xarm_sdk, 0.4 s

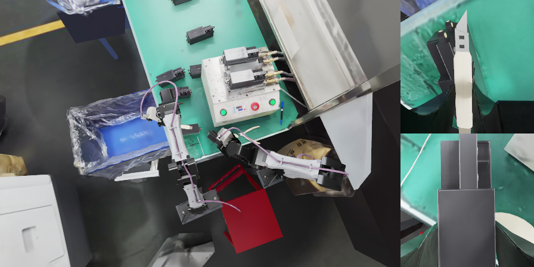R 238 -2 85, 65 34 -68, 46 -89 0, 50. L 417 186 106, 5 24 -97, 86 -51 -8, 16. Camera 172 147 1117, 15 -6 -99, -39 -92 0
right.set_servo_cartesian([238.1, -1.8, 85.0, -179.9, -47.4, 27.4])
right.set_gripper_position(487)
left.set_servo_cartesian([416.9, 185.7, 105.7, -175.5, -13.4, 58.3])
left.set_gripper_position(157)

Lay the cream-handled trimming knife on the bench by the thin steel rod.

right.set_servo_cartesian([238.1, -1.8, 85.0, -180.0, -47.3, 27.5])
right.set_gripper_position(64)
left.set_servo_cartesian([367.0, 187.9, 113.5, -177.4, -13.9, 57.3])
left.set_gripper_position(9)
